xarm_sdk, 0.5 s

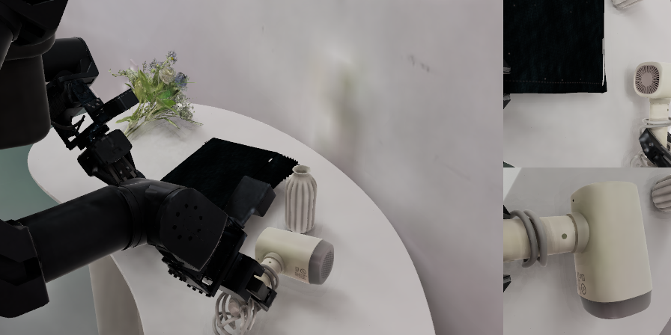R 281 -271 53, 52 27 -81, 47 -88 1, 44. L 182 17 98, 41 -51 -75, -79 -62 -1, 17. Camera -63 -1020 736, 36 80 -48, 91 -41 0
right.set_servo_cartesian([280.7, -270.7, 53.3, 179.2, -35.4, 28.8])
right.set_gripper_position(354)
left.set_servo_cartesian([181.5, 16.7, 97.8, -179.1, -41.0, -52.5])
left.set_gripper_position(136)

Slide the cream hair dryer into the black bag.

right.set_servo_cartesian([179.5, -268.4, 43.9, 179.5, -34.2, 28.4])
right.set_gripper_position(0)
left.set_servo_cartesian([181.5, 16.7, 99.9, -179.0, -41.0, -52.6])
left.set_gripper_position(0)
